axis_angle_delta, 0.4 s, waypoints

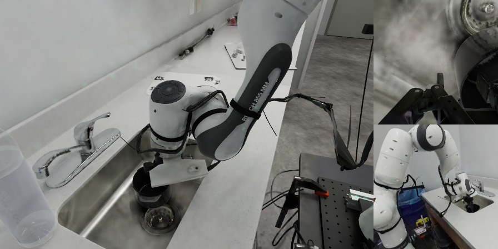R 575 30 -91, 12 -18 -98, 81 58 -1, 48. Camera 347 478 460, 29 -77 -57, -93 -36 0

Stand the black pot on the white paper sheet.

position: 0.2 0.1 -0.4; rotation: 0.97 0.05 0.25 0.5
